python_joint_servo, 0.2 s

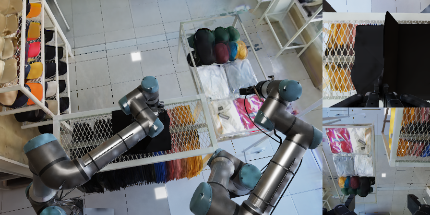R joints 45 -128 110 -94 -70 -40, 370 -537 1034, 49 -1 -87, 2 100 0, 88. L joints 28 -61 69 -98 -90 -60, 437 -71 826, 0 0 -100, 5 100 0, 9. Camera -63 -19 2039, 39 -8 -92, -20 -98 0
right.servo_j([0.780, -2.229, 1.922, -1.642, -1.223, -0.703])
right.gripper.move(0.088)
left.servo_j([0.485, -1.068, 1.213, -1.709, -1.572, -1.042])
left.gripper.move(0.009)

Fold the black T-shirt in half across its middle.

left.servo_j([0.412, -0.887, 1.124, -1.805, -1.572, -1.123])
left.gripper.move(0.000)
